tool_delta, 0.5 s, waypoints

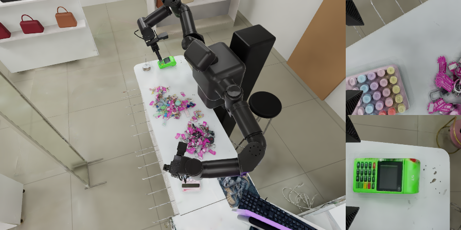R -107 1142 1349, 26 96 9, 31 1 -95, 100. L 23 1157 389, 1 98 18, 97 4 -26, 103. Camera 1226, 0 83 56, 100 0 0

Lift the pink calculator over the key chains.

R500500500499499500499 L444606488501499466501
